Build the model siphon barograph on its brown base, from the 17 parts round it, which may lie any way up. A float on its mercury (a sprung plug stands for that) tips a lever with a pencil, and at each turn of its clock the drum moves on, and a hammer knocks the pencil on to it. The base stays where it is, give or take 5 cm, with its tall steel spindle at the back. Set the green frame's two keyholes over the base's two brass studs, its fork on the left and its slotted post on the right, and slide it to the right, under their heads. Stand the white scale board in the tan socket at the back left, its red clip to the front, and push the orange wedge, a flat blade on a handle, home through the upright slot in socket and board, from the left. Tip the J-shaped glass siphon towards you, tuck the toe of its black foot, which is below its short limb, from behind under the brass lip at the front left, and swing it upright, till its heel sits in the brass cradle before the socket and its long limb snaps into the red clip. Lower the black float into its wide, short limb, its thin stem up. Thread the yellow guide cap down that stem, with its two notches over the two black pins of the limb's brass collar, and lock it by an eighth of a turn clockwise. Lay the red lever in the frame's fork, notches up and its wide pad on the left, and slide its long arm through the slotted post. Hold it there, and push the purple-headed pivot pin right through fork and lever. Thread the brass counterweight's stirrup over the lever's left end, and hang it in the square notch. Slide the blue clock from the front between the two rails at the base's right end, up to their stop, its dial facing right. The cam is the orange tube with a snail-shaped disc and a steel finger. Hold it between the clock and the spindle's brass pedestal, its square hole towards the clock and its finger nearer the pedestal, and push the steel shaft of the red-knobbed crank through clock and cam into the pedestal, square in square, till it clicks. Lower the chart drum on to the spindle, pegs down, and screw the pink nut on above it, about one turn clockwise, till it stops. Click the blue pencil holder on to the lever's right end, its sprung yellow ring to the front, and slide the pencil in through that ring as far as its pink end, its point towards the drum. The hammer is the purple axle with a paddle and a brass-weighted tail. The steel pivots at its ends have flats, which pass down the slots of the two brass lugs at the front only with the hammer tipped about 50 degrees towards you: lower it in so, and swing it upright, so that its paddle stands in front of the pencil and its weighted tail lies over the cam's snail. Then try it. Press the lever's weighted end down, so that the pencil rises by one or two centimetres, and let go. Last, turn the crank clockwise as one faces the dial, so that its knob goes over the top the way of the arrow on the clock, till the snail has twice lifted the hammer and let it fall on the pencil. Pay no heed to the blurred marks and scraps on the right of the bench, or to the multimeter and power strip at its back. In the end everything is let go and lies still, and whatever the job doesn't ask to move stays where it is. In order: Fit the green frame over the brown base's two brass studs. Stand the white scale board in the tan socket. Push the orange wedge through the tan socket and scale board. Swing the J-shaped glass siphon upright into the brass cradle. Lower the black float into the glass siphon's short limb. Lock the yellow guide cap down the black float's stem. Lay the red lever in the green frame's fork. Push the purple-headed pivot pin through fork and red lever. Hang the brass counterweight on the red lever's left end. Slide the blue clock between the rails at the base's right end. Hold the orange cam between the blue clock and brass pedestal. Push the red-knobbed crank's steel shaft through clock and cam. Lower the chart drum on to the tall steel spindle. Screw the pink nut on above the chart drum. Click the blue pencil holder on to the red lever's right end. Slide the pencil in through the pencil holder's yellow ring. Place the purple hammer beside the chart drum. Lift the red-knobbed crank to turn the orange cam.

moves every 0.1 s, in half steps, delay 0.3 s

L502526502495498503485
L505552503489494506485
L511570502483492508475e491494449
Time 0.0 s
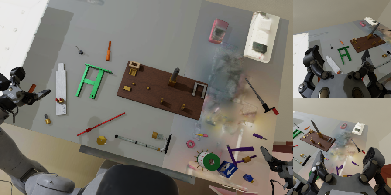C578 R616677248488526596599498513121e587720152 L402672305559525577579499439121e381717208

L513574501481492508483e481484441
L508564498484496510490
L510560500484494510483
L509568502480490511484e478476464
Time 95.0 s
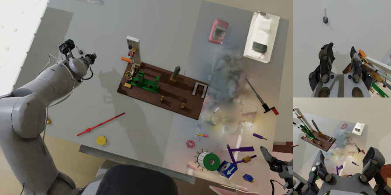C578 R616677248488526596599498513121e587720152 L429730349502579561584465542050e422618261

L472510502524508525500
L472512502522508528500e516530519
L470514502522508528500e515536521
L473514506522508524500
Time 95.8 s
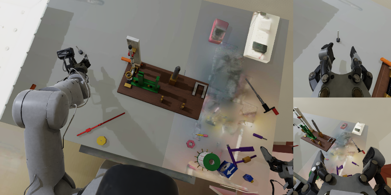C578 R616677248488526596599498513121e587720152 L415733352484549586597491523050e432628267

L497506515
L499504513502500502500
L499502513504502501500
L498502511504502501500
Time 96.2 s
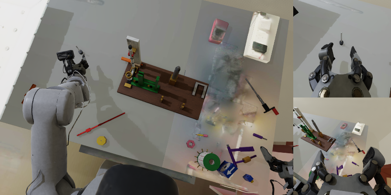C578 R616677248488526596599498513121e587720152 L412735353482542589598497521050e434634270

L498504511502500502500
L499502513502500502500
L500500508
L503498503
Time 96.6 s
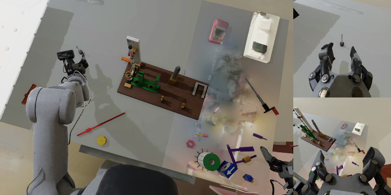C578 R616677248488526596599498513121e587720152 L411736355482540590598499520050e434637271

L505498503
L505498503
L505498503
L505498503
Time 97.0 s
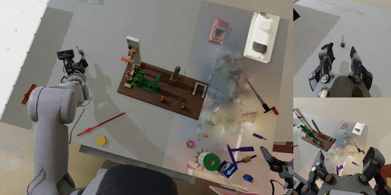C578 R616677248488526596599498513121e587720152 L410736356482539590598500520050e434638272

L505498503
L505498503
L504498501
L502500502
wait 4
L497506513502508500472
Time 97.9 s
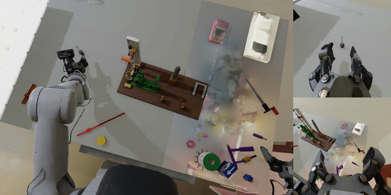C578 R616677248488526596599498513121e587720152 L411736356482539590598500520050e434638272

L493510524502518502472
L482512529503520503482
L480512529503518503500
L485506516501510504500
L491506514
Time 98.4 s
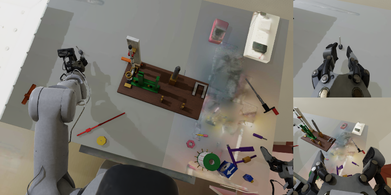C578 R616677248488526596599498513121e587720152 L411737360490538592599499511025e433641273

L496508519
L496508519
L497506515
L499504513
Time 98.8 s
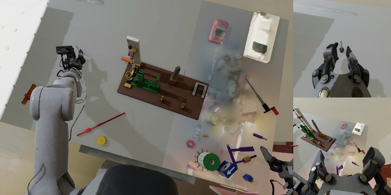C578 R616677248488526596599498513121e587720152 L409739364496537593600501504023e431645274

L498504511
L498506509
L498506509
L498504511
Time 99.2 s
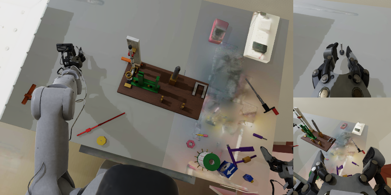C578 R616677248488526596599498513121e587720152 L409740367496537593600501504023e430647275

L499502506
L498500502502500500477
L498502500500500500477
L498500500500500500489
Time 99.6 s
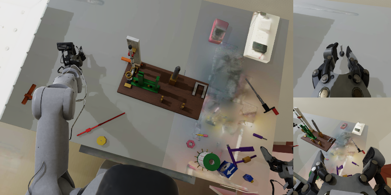C578 R616677248488526596599498513121e587720152 L409741369496537593600501504023e430649275

hold
hold
hold
hold
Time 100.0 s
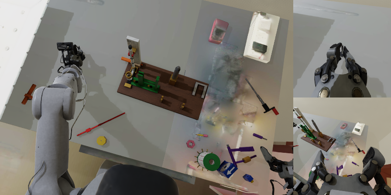C578 R616677248488526596599498513121e587720152 L409741369496537593600501504004e430648275

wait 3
L502474500
L502450498
L530438485
L557442469500502500497
L570454464e517438476
L564462466500504498497e511448477
L562470466499506496497
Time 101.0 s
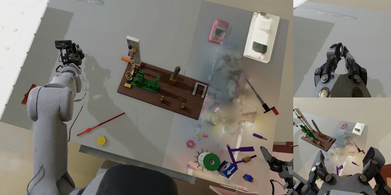C578 R616677248488526596599498513121e587720152 L412733367496537593600501504004e431640273

L560470466
L562472466
L565472468500504500497
L564474466500506498497e509466477
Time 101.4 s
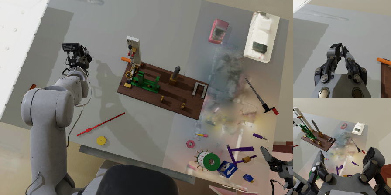C578 R616677248488526596599498513121e587720152 L424725359498537593600500502004e435630268

L562472466e505466476
L562474466500504498497
L562474466
L564474464500504500497
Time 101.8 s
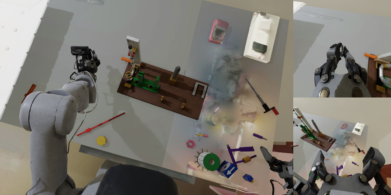C578 R616677248488526596599498513121e587720152 L436720353500538593600500500004e439623263

L564474466500506498497
L562474466e507476476
L562474464502504500497e505476476
L564476464
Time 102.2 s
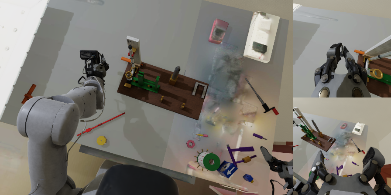C578 R616677248488526596599498513121e587720152 L448715346503538593600499498004e442617258

L562480464500504498497
L566478463
L564478464500504500497
L562482466
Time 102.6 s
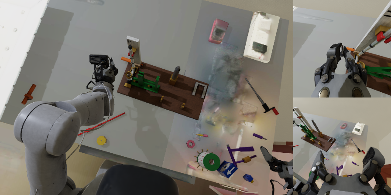C578 R616677248488526596599498513121e587720152 L460711339505537593600498496004e445613254

L553488470500504500497e504492489
L545492474e499494494
L535494480
L522494487
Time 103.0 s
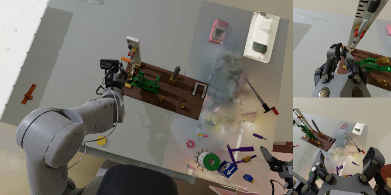C578 R616677248488526596599498513121e587720152 L472707332507537593600498494004e448610249

L513506493
L505516497
L503520497
L504516499
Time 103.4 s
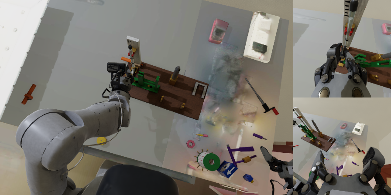C578 R616677248488526596599498513121e587720152 L477706329508537592600497493004e448610249

L502514500500502500497
L502512500
L500512500
L500512500
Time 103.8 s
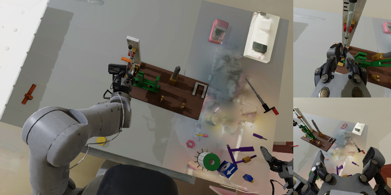C578 R616677248488526596599498513121e587720152 L478709328508538592600497492004e450612250

L500508500
hold
Le493502506
Le493502506
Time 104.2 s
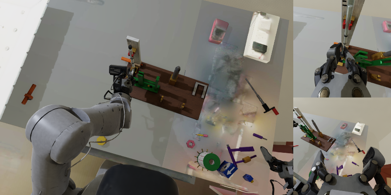C578 R616677248488526596599498513121e587720152 L479711328509538592600497491004e450613251

hold
hold
hold
hold
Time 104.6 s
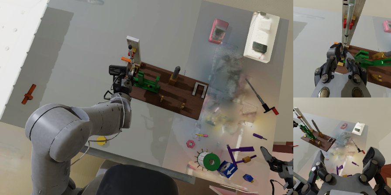C578 R616677248488526596599498513121e587720152 L478711328508538592600497492004e450613252

hold
L500498500496500499497
L498498500494500499497
L498502502
L498512500
L498512500
L500508500
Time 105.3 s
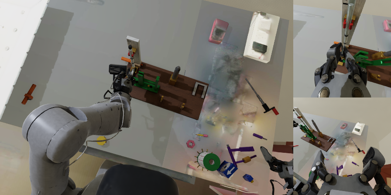C578 R616677248488526596599498513121e587720152 L478711328509540591600497492004e449613252

L500506502
L498508500
L498508498
L496508499
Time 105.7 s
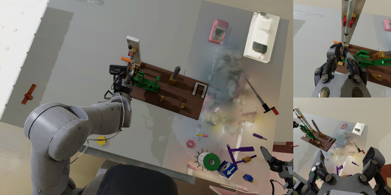C578 R616677248488526596599498513121e587720152 L479713328509540591600497492004e449614253

L496510499
L496510499
L498510500
L500508498
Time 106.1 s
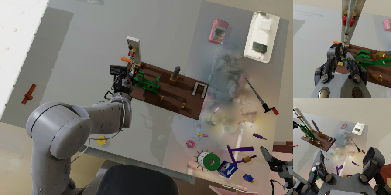C578 R616677248488526596599498513121e587720152 L479714328509540591600497492004e450615254

L500504498
hold
hold
hold
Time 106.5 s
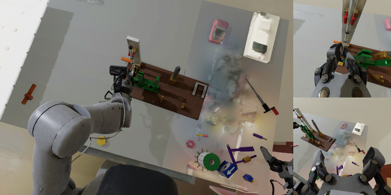C578 R616677248488526596599498513121e587720152 L478715328509540591600497492004e450616254

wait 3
L500510500
L500518500
L500516500
L500512500
L500512500
L500512500
L500510500
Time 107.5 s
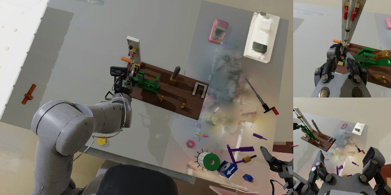C578 R616677248488526596599498513121e587720152 L479718328509540591600497492004e451618255

L500510500
L500510500
L500508500e492508510
Le492504508
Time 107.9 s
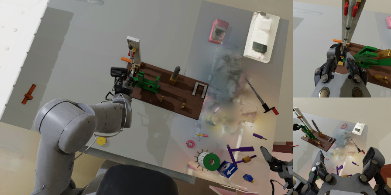C578 R616677248488526596599498513121e587720152 L479720328509540591600497492004e452619256

hold
hold
hold
L500500500500500500514
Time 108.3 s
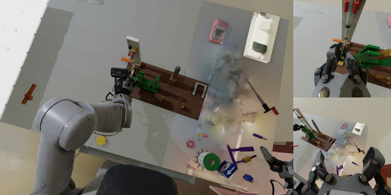C578 R616677248488526596599498513121e587720152 L478721328509540591600497492004e451620258

L500498500500500500510
L500498500500500500507
hold
hold
hold
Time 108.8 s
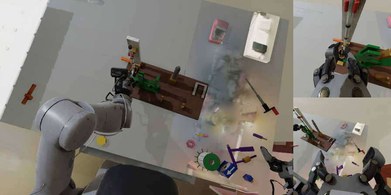C578 R616677248488526596599498513121e587720152 L478721328509540591600497492013e451620258

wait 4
L499490476
L496480452
L489488439485506507515
L484500438474510514515
L482502445472512514524
L482506447472512514517e457458471
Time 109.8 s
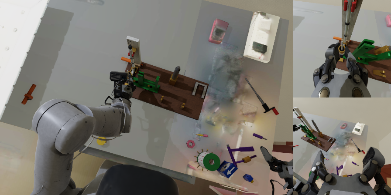C578 R616677248488526596599498513121e587720152 L478720321509543590600498491016e450617255

L479506451472510514525e457464472
L481508451470512515517
L482506455472512514518
L479506460473510516511
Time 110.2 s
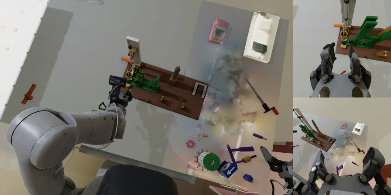C578 R616677248488526596599498513121e587720152 L474722309510562578598507482044e443608248

L479508462473510516506
L479508462472510514500
L479508462472510514500
L482508465473512516500
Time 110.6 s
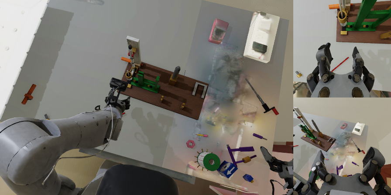C578 R616677248488526596599498513121e587720152 L471724298509579561595513470065e437602242

L483508467473512516500e487496497
L483508467472510514500e490500502
L484510465472510514500
L482510465473512516500
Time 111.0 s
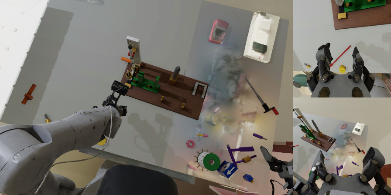C578 R616677248488526596599498513121e587720152 L466727289503591541590516459065e435600239

L482512463471512517500
L482514463471510517500
L482514463473510516500
L481514459471512517500e507516525
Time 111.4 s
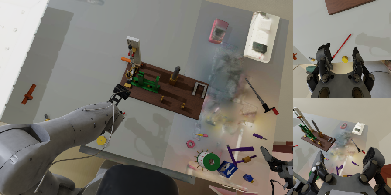C578 R616677248488526596599498513121e587720152 L463729280495598521584516447065e435600239

L480514457471512517500e506520529
L484516456470512515500
L482518455470512515500
L482518453470512515500
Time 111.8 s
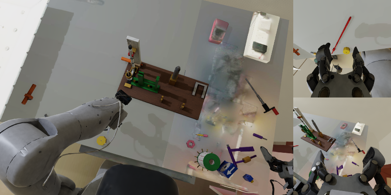C578 R616677248488526596599498513121e587720152 L458732271483599500577513438065e438602243

L482518453472510514500
L483518461476510513500
L487516468482508510500
L491516477489506506500e505520521
